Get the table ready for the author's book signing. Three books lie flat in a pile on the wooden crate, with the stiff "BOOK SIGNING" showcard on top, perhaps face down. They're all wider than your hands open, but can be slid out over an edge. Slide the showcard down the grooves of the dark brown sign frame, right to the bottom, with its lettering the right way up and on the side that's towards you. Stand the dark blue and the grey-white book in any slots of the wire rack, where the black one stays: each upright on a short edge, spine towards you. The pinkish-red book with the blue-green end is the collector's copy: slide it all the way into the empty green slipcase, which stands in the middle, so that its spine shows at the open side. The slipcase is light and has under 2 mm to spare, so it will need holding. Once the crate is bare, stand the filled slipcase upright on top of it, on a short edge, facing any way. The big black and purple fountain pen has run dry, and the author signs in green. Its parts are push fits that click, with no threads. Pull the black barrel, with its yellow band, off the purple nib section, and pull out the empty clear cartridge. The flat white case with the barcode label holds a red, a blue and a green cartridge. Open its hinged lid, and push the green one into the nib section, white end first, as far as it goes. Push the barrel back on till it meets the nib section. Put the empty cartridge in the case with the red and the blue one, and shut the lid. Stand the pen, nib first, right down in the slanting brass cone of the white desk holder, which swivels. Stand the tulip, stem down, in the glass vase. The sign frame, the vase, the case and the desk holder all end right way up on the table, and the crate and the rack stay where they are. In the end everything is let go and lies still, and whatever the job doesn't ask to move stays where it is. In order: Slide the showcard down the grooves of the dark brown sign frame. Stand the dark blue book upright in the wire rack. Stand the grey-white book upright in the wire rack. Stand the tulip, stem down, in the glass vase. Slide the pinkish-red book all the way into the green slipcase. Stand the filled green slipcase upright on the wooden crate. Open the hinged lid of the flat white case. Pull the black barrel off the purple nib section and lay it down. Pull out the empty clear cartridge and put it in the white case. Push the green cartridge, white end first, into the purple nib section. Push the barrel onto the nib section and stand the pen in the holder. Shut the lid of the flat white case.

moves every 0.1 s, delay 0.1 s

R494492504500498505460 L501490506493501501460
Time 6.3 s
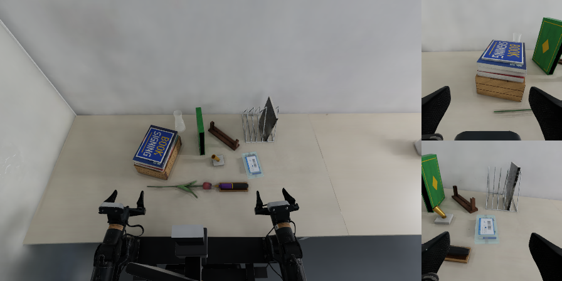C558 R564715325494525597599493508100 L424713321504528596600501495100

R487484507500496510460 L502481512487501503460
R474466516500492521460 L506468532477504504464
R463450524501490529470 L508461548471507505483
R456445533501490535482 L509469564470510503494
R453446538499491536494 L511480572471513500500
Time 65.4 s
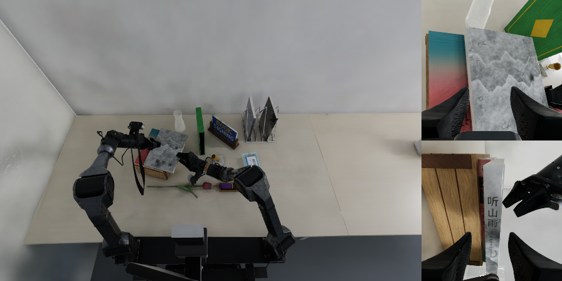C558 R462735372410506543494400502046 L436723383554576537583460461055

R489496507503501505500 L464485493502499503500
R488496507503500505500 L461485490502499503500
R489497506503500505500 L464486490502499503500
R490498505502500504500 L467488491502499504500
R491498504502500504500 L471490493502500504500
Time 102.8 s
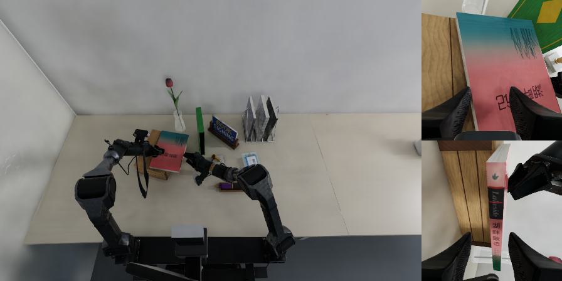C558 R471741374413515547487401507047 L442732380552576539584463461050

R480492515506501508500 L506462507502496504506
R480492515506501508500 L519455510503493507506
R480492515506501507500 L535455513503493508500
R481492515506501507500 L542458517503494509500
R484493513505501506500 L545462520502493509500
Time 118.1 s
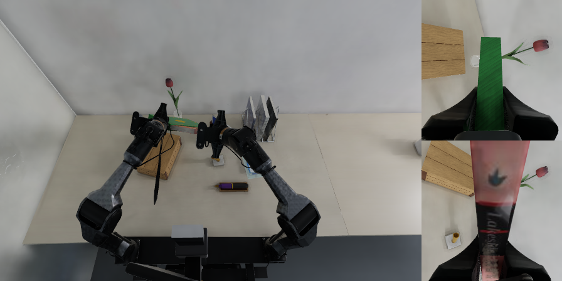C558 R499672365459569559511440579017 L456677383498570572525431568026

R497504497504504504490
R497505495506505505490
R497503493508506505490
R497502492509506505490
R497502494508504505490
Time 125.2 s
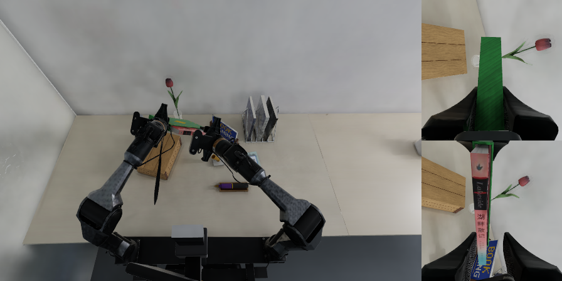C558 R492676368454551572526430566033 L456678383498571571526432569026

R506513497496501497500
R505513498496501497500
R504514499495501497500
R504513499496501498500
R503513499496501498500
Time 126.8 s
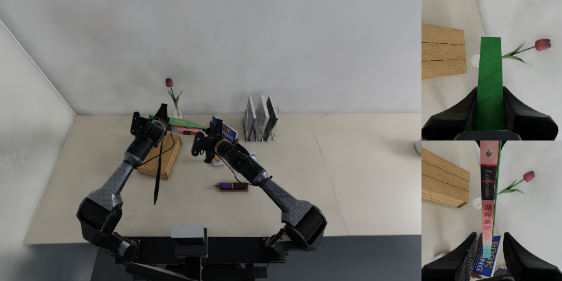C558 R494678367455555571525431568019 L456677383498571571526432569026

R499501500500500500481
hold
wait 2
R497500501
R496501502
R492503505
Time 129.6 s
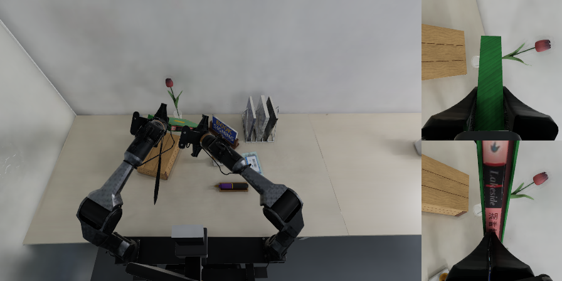C558 R482688379456557570526434570000 L455677383497570571526432569026

R504486488
R509482483
R511481483
R512484485
R509491490
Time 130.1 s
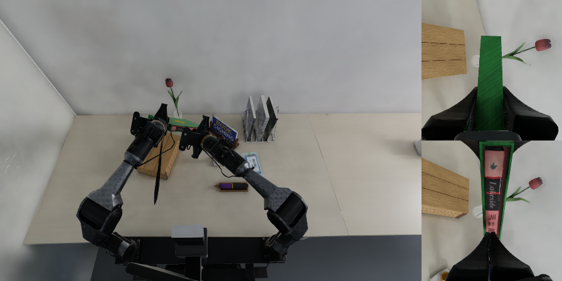C558 R483683374454554571526432569000 L456677383498571571526432569026

R507496493
R506498495
R505498496
R505497496
R505497496
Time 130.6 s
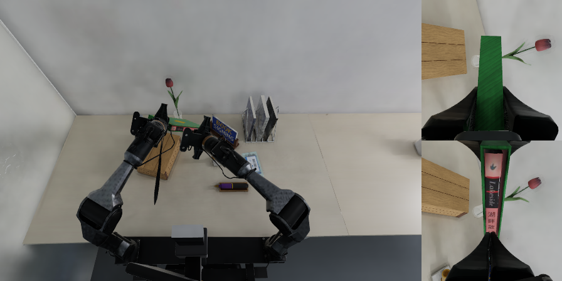C558 R484683373455555570526433569000 L456677383498571571526432569026

R504497497
R503498498
hold
hold
hold
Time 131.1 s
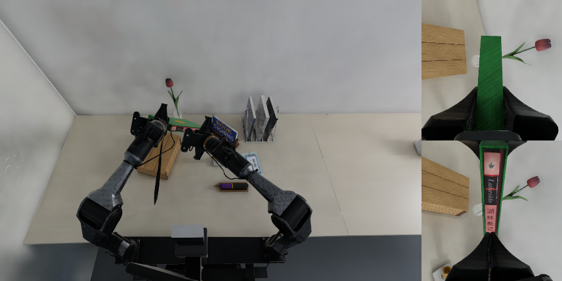C558 R485682373455555571526432569000 L456677383498571571526432569026

hold
R508509503497503501540 L498500501500504502490
R515517505494506502540 L496501501500507505490
R531532509488513504540 L493502501500514510490
R544543512484519506540 L489503502499518514490
R553550511481523508540 L487503503500521517490
R555552508481524509539 L487502503500523518490
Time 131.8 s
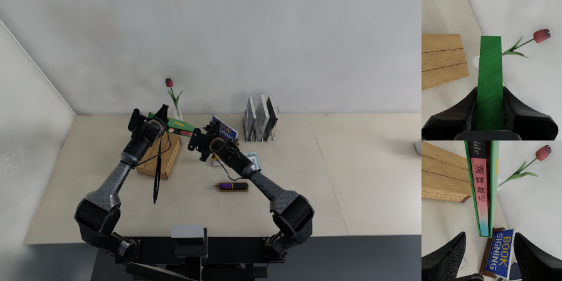C558 R498696375467565568540444573077 L454678383502571570548438561026

R556551503481525509522 L487502503501523518490
R556548500482526510508 L488501502502524518490
R555548500483527510500 L488503502502524518490
R554549502484527509500 L489505502501524518490
R553551506484527508500 L489508502500524518490
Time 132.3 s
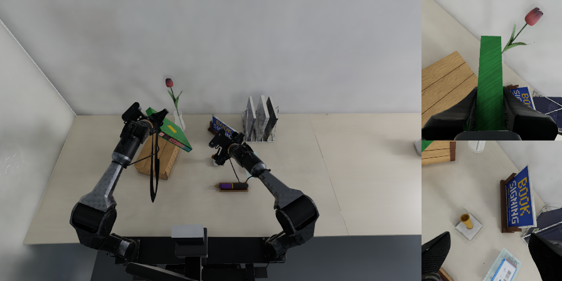C558 R522717375484580558570468564098 L449679384508572569580454538026

R552554509483526507500 L490509502500524518490
R553559507481526507500 L490510502500525518490
R553560504481526507500 L490509502501525517490
R554560498481527508500 L490509502502525517490
R554559493481528508500 L490509502502525517490
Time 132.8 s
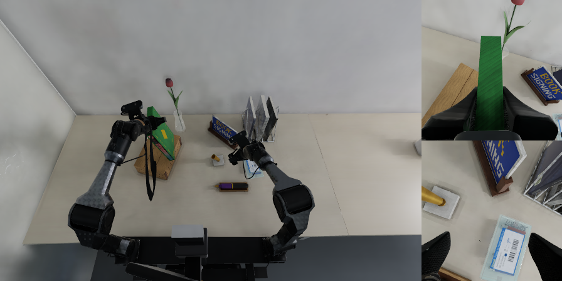C558 R545738378495591541591487540098 L444683384514574566597476506026

R545549491484524508500 L490508502503525516490
R535539490487519506500 L490507503504525516490
R519524493491511504500 L492506503503520513490
R509514495495506503500 L495506502503516510490
R503508497497503502500 L498505501501509504490
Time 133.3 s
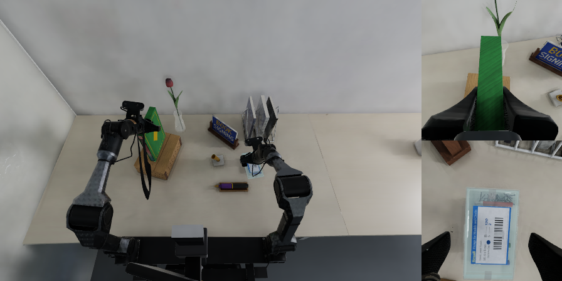C558 R558751375497596528598497519098 L440684384519574564597498475026

R502506499498502501500 L500506501499505501490
R502506499 L501505500
R502506499 L501505500
R502505499 L501505500
R501503499 L501505500
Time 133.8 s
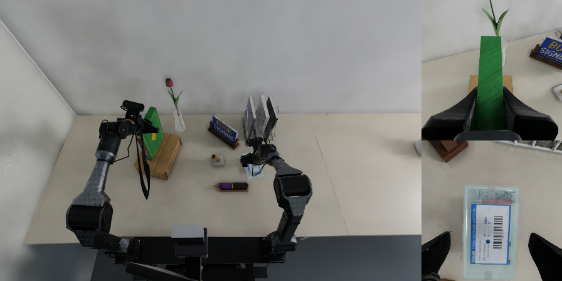C558 R558752375497596526598498518098 L439684385520574564596499471026

L501505500
L501505500
L501504500
L501502499
hold
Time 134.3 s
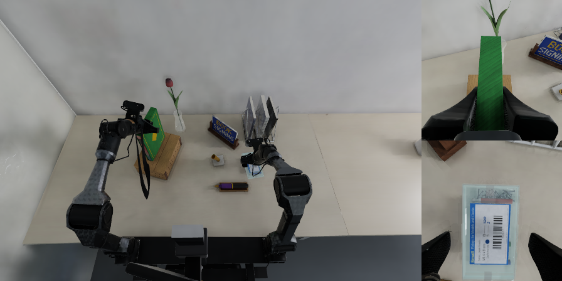C558 R558752375497596526598498518098 L440686385521575563596498471026

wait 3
L501500500
L501502500
L501506501
L501509501501499500490
L501509502
L500508502
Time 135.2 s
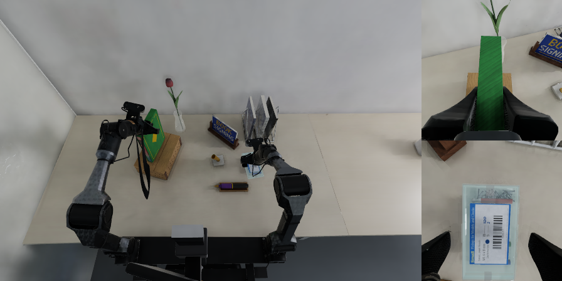C558 R558752375497596526598498517098 L439688384521575562596498471026

L501506502
L501505502
L501505502
L502505501
L502504501
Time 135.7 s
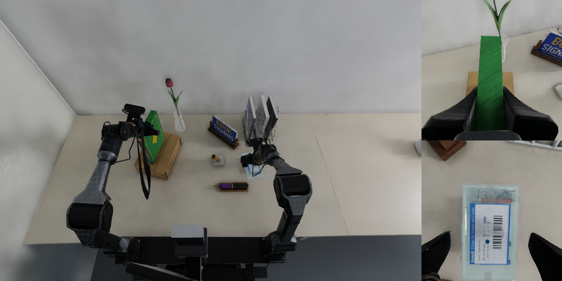C558 R558752375497596526598498517098 L439690385520575563596498472026

L502504501
L502502501
L502501501
L502501500
L502501500
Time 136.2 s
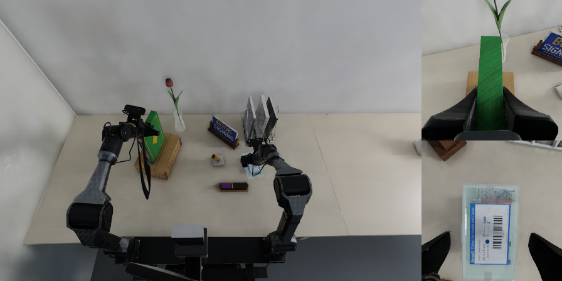C558 R558752375497596526598498517098 L439691385520575563596498472026

L502501500
hold
hold
hold
L501500499500500500531
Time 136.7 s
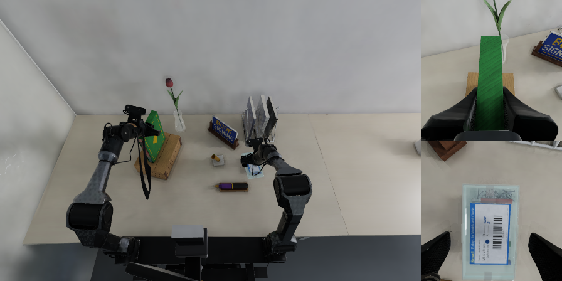C558 R558752375497596526598498517098 L439691385520574564596498472026

L500500500500500500531
L500501499500500500525
L500508498497500500506
L499511497496500500500
L499510497496500500500
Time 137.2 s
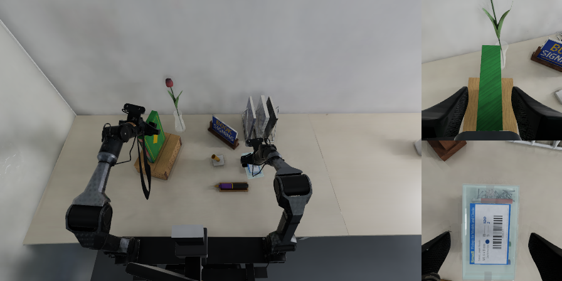C558 R558752375497596526598498517098 L440688386521571567596499472055

L499510497496500501500
L498508496496500501500
L497506494496500501500
L494498488
L492490483
L491481478
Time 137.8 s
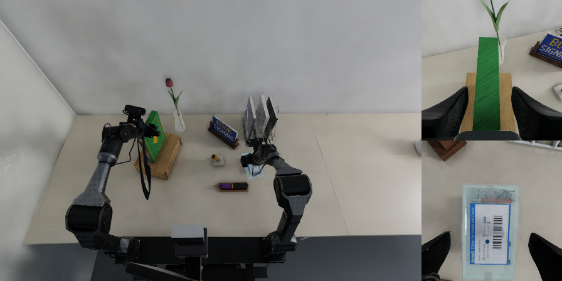C558 R558752375497596526598498517098 L440690383521574564596498471055

L490475477
L491478480
L492481485
L494487492
L496492496
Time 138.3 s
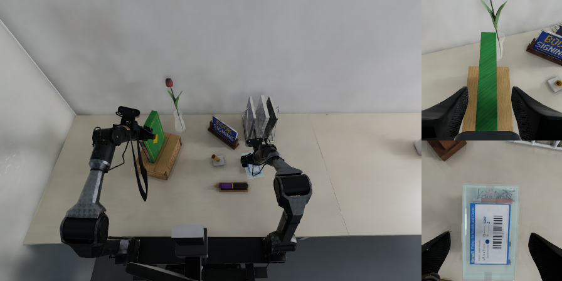C558 R558752375497596526598498517098 L437683376521575563596497471055

L497494499
L497494499
L497494499
L497494499
L498495500
L499497500
hold
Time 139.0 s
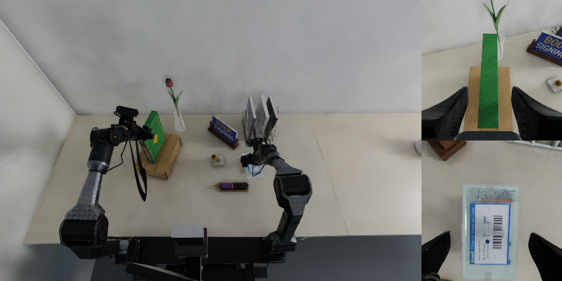C558 R558752375497596526598498517098 L437681375521574564596498472055

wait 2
R500503501
R500505501
R500508501
R500509502
R500509504
R500507504
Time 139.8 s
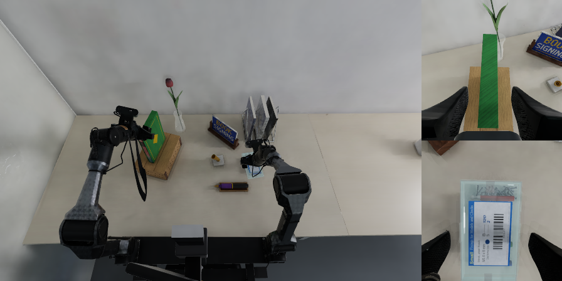C558 R558756374497597524599499517098 L437681375521574564596498472055

R500506504
R500507504
R500506504
R500504504
R500503504
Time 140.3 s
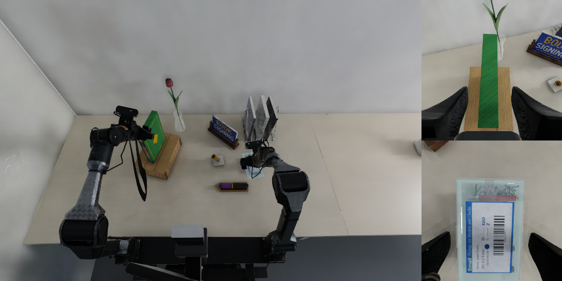C558 R558758374497597524599499516098 L437681375521574564596498472055

R500501504
R500501504
R500500504
R500500503
R500499503
R500499504
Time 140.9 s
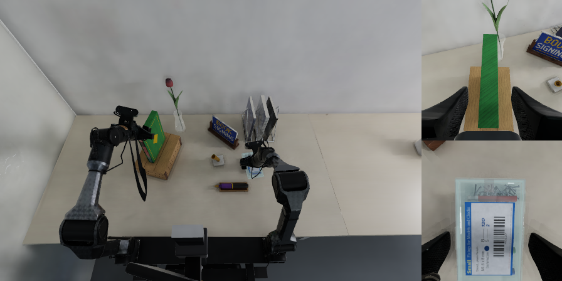C558 R558759375497597525599499516098 L437681375520574564596498472055

R500499503
R500499502
hold
hold
R500500500500501500476
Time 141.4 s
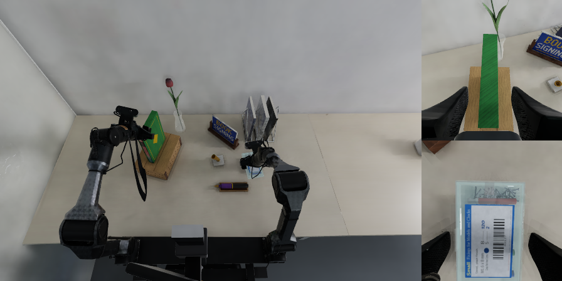C558 R558759375497597526599499517098 L437681375520574564596498472055

R500500500500501500476
R500500500500501501487
R500500500500500500495
R500500500500500500495
R500500500500500500495
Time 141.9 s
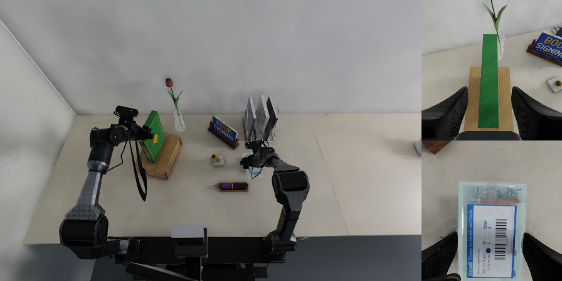C558 R558759375497597526599499517080 L437681375520574564596498472055

R500498500500500504505
R500497500499500507500
R500494500498500513500
R500491499497499517500
R500490499497499520500
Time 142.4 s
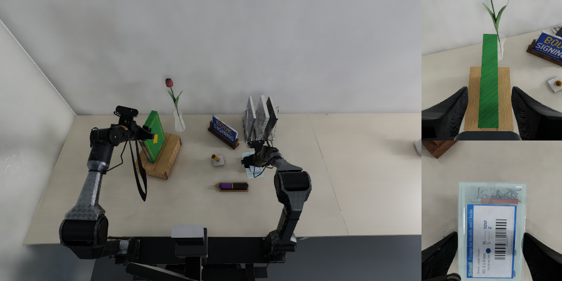C558 R559757376486596525598510515080 L437681375520574564596498472055

R499490499497498522500
R498490500497498523500
R498490500497497523500
R499490500497497523500
R499490499497497523500
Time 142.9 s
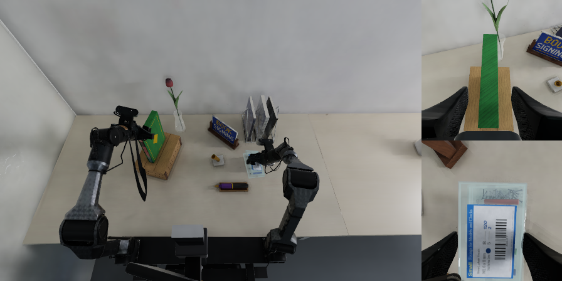C558 R560754376459589521591539513080 L437681375520574564596498472055

R499491499497497523500
R499491499497497523500
R498492498498497520500
R498494498498498516500
R496496498499498510519
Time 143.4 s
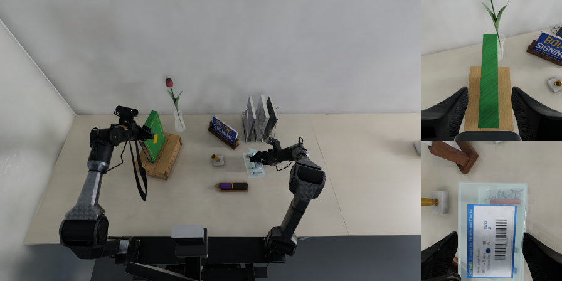C558 R562751376437576518578562511080 L437681375520574564596498472055

R495497498499497506519
R495497498500497504512
R496495499500498503500
R497495499501498502500
R497495499501498502500
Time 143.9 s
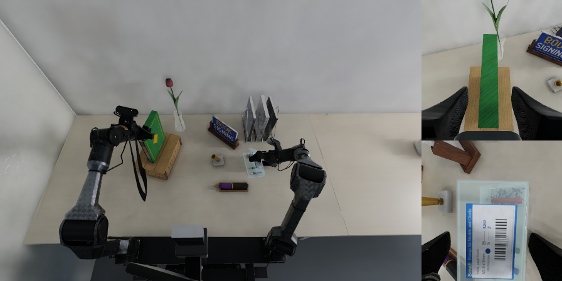C558 R561752376434574517575565511098 L437681375520574564596498472055

R497496499
R498497500
R499498500
hold
hold
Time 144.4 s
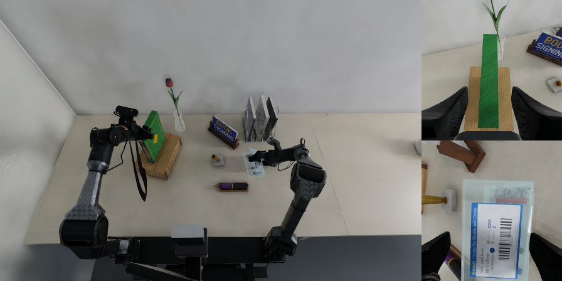C558 R560751376433572516574566512098 L437681375520574564596498472055

hold
R500500500499500497500
R500501500499499494500
R500502501498499486500
R500503501498498479500
R501503502498498475500
R502503503498499474500
R504503503498499473500
